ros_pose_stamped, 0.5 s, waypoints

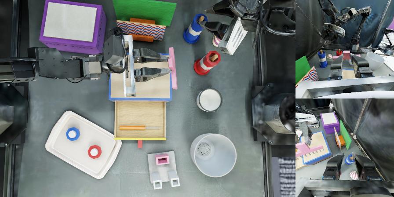R 249 -167 200, 41 67 -61, 89 -45 10, 26. L 122 -65 196, 4 -100 -2, -99 -4 16, 24. Camera -5 -1 700, 8 -3 -100, 0 -100 3
right_pose: {position: {x: 0.2485, y: -0.1668, z: 0.2000}, orientation: {x: -0.755, y: -0.486, z: -0.396, w: 0.191}}
right_gripper: {position: 0.0256}
left_pose: {position: {x: 0.1217, y: -0.0652, z: 0.1965}, orientation: {x: 0.554, y: -0.451, z: 0.463, w: 0.524}}
left_gripper: {position: 0.0235}

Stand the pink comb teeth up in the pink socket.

right_pose: {position: {x: 0.2245, y: -0.1588, z: 0.2129}, orientation: {x: -0.708, y: -0.489, z: -0.477, w: 0.178}}
right_gripper: {position: 0.0260}
left_pose: {position: {x: 0.1698, y: -0.0640, z: 0.2778}, orientation: {x: 0.567, y: -0.154, z: 0.475, w: 0.654}}
left_gripper: {position: 0.0035}
